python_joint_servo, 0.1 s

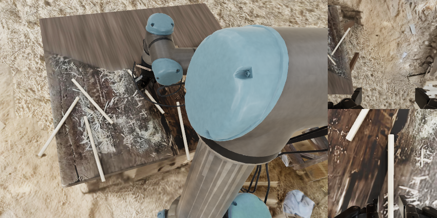R joints 80 -71 117 -137 -90 -27, 526 -262 27, 0 -1 -100, -28 96 -1, 37. L joints 72 -126 111 -103 -82 -16, 374 354 440, 49 -2 -87, 0 100 -2, 87. Camera 74 4 763, 40 -34 -85, -37 -91 19
right.servo_j([1.389, -1.231, 2.044, -2.385, -1.576, -0.464])
right.gripper.move(0.037)
left.servo_j([1.253, -2.207, 1.934, -1.793, -1.438, -0.284])
left.gripper.move(0.087)

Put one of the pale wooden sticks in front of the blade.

right.servo_j([1.397, -1.214, 2.058, -2.413, -1.576, -0.457])
